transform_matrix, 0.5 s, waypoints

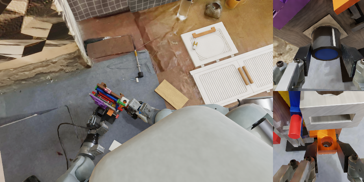R 335 -60 120, 65 32 -69, 44 -90 0, 28. L 369 64 160, 70 -60 -38, -66 -34 -67, 43. Camera 98 18 1202, 25 -15 -96, -52 -85 0
right matrix: 0.621 0.443 0.647 0.335 0.303 -0.897 0.323 -0.060 0.723 -0.005 -0.691 0.120; gripper: 0.028
left matrix: -0.270 -0.661 0.700 0.369 -0.721 -0.344 -0.602 0.064 0.639 -0.667 -0.383 0.160; gripper: 0.043

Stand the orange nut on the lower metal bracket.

right matrix: 0.616 0.444 0.650 0.337 0.303 -0.896 0.324 -0.059 0.727 -0.003 -0.687 0.119; gripper: 0.039
left matrix: -0.269 -0.661 0.701 0.370 -0.721 -0.345 -0.601 0.064 0.639 -0.667 -0.383 0.160; gripper: 0.029
